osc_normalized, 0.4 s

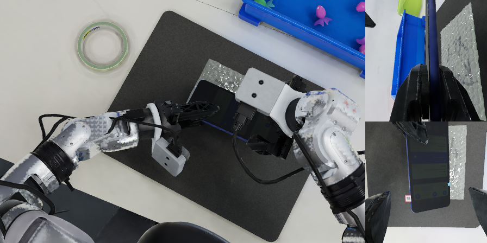R 296 -9 153, -2 39 -92, 100 2 -2, 83. L 283 68 81, 63 -75 -23, -36 -1 -93, 9. Camera 98 25 990, 16 8 -98, 46 -89 0

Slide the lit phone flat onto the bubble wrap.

[-0.006, 0.043, -0.084, 0.000, 0.000, 0.000, -1.00, 0.038, -0.027, 0.006, 0.015, -0.393, 0.008, 1.00]
